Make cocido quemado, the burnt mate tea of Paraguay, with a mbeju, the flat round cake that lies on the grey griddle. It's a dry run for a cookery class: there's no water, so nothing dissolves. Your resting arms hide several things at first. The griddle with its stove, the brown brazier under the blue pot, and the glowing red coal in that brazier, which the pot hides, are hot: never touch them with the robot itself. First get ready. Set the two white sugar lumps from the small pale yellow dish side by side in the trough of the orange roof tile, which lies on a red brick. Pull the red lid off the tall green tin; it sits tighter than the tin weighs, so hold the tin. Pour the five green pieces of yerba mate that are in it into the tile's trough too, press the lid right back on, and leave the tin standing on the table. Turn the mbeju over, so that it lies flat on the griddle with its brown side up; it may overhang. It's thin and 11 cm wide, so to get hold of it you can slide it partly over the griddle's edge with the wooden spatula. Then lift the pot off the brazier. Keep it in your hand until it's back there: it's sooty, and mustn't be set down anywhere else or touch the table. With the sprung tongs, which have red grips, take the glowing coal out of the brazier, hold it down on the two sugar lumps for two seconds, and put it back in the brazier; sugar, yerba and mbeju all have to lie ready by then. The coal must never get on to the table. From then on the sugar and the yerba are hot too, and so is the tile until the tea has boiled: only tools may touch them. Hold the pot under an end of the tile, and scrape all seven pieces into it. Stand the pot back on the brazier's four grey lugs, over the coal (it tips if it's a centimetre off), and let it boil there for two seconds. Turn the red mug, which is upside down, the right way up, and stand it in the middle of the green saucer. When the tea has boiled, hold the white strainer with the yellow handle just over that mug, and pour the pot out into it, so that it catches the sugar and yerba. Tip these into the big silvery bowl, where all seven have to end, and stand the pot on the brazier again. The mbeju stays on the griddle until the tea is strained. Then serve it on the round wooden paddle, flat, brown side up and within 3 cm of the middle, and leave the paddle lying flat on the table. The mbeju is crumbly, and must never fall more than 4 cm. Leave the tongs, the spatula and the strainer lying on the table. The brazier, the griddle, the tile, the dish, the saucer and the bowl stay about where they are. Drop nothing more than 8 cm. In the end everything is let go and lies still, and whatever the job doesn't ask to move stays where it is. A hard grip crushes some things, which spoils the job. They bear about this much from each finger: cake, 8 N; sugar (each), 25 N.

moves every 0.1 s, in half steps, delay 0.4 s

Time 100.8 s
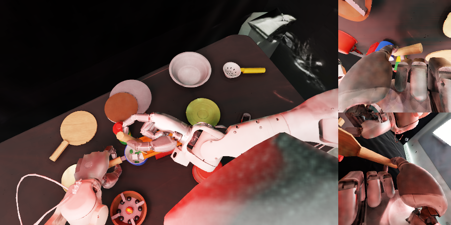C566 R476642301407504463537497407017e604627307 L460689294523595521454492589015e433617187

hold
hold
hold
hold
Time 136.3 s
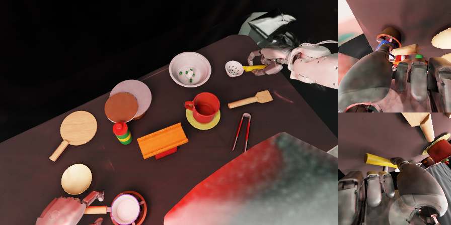C566 R583694386456590496510501400017e630602307 L453679258539592510497491599043e431590168

hold
hold
hold
hold
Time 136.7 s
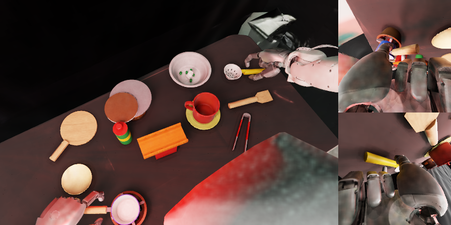C566 R583697386456590496510500400043e628605308 L453679258539592510497491599043e431590168

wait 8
R500474500 L500478500
R500448500 L500454500
R487434483499494502500 L486446520498488499500
R471434459498488503500 L470446538497476498500
R458458426500486496500 L450464566497466498500
R450484399501484487500 L436484585497458498500
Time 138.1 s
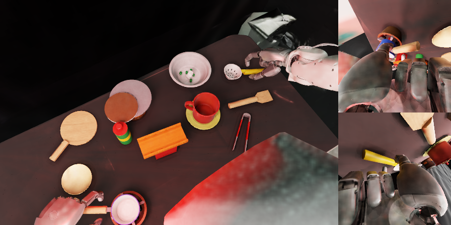C566 R583694385456590495510500401044e630603307 L453675258539592510497491600043e432590167

R454504394503484479500 L432504592494458499500
R460516398507486472500 L430518591494460499500
R473518417507490472500 L433532590494462499500
R481516438506492474500 L436540590494462499500
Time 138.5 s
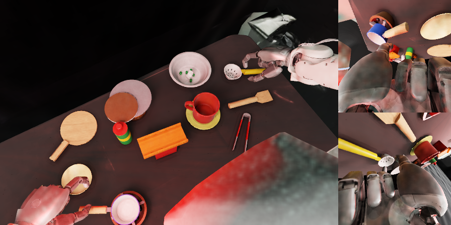C566 R575684373459591490520499402044e638596302 L444667269538591515476493597043e432589167

R490508469504494486500 L438548586496462500500
R497500494 L439554585497460498500
L445558577495460497500
L452558569494462499500
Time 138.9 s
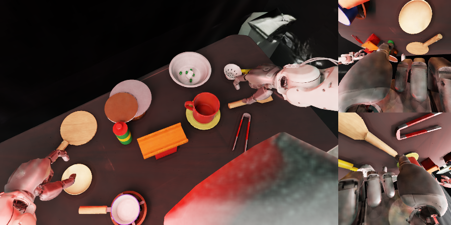C566 R568687353478597491528498404044e643593298 L428671288533592522447498585043e427588186

L465548551496468500500
L476540537497472501500
L487522518498484499500
L499506506
